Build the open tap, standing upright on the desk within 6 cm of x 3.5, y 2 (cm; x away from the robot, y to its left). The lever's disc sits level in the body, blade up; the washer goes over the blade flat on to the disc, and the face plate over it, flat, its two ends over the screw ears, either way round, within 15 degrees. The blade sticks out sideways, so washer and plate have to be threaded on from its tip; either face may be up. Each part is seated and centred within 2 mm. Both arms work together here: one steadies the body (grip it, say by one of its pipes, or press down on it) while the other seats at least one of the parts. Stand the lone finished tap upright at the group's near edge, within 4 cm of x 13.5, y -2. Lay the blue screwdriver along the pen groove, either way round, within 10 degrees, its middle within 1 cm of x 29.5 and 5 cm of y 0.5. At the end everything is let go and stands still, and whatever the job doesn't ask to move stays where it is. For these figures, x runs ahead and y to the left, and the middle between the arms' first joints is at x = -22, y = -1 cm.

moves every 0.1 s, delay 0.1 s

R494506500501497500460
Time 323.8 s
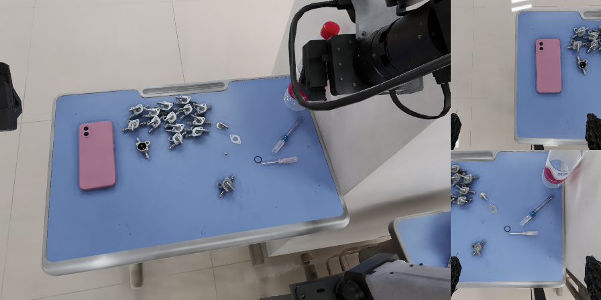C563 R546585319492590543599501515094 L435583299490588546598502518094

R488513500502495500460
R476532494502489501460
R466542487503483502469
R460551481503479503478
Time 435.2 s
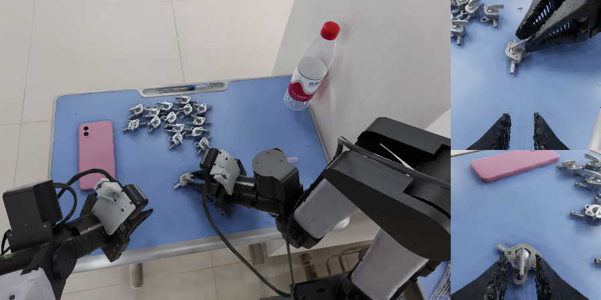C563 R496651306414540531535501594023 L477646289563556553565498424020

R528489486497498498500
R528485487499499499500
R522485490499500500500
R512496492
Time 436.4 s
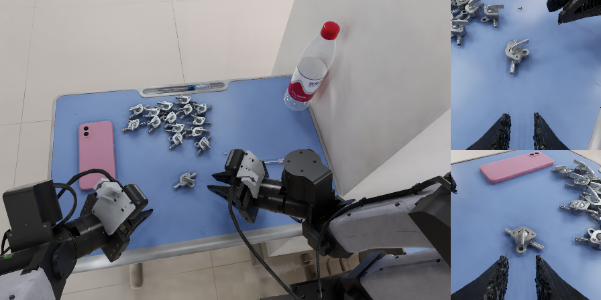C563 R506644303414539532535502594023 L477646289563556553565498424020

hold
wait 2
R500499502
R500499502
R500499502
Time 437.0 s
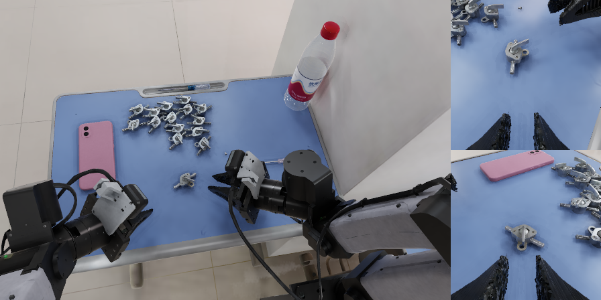C563 R506644303414540532535502594023 L477646289563556553565498424020

hold
hold
hold
hold
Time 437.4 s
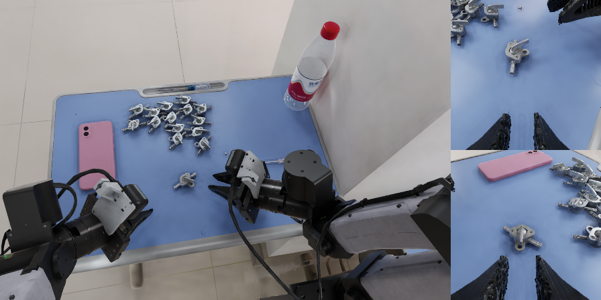C563 R506644303414540532536501593023 L477646289563556553565498424020

hold
hold
hold
hold
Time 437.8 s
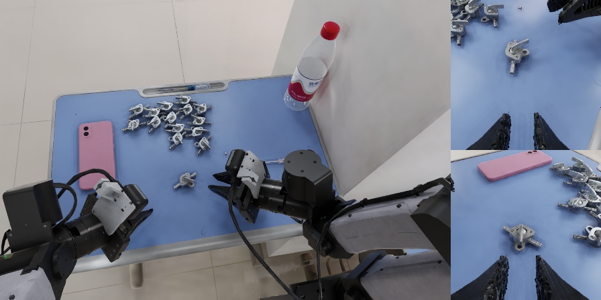C563 R506644303414540532536501593023 L477646289563556553565498424020

hold
hold
hold
hold
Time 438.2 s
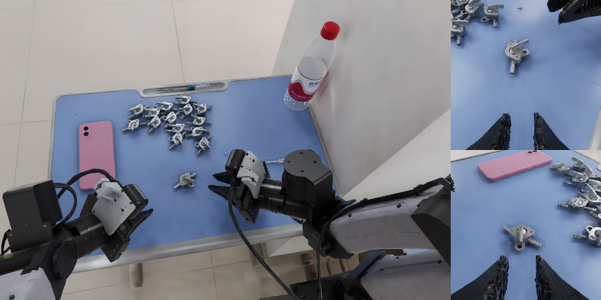C563 R506644303414540532536501593023 L477646289563556553565498424020

hold
hold
hold
hold
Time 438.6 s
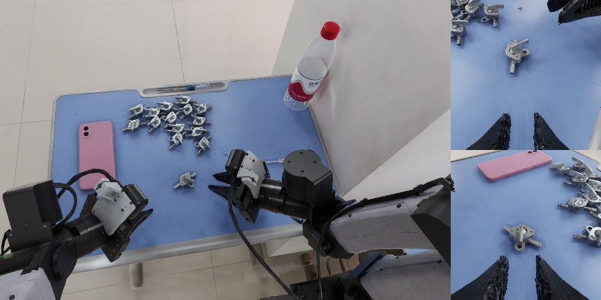C563 R506644303414540532536501593023 L477646289563556553565498424020

done
